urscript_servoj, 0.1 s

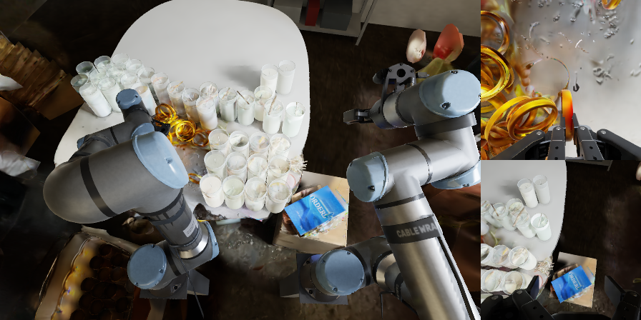R joints -72 -52 -112 -77 82 16, 370 -332 429, 49 1 -87, 0 -100 -1, 88. L joints -62 -99 -120 -51 90 133, 477 378 81, 0 0 -100, -96 27 0, 12. Camera -88 -9 1011, 49 3 -87, 3 -100 -2
servoj([-1.2487, -0.9141, -1.9586, -1.3461, 1.4280, 0.2863]) # right
rq_move(0) # right
servoj([-1.0854, -1.7199, -2.0929, -0.8977, 1.5704, 2.3258]) # left
rq_move(220) # left

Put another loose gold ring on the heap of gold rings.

rq_move(175) # left
